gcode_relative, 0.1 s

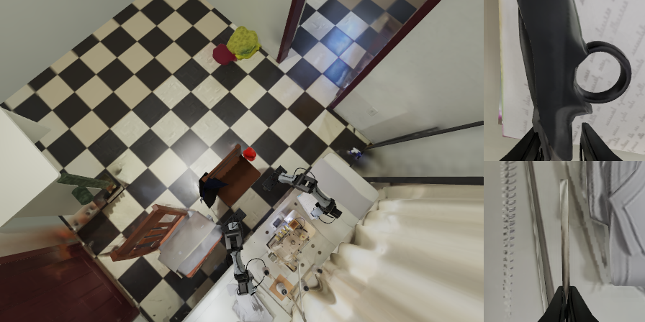R 352 -429 75, 47 -5 -88, -11 -99 0, 5. L 395 303 44, 11 10 -99, -99 6 -10, 27. Camera 7 -146 1779, -16 16 -97, 71 70 0

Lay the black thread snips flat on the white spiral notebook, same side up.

T1 G91 G1 X0.0 Y0.0 Z0.0 A0.0 B0.0 C0.0 S0.3
T2 G91 G1 X0.0 Y-0.2 Z0.6 A0.0 B0.0 C0.0 S47.1
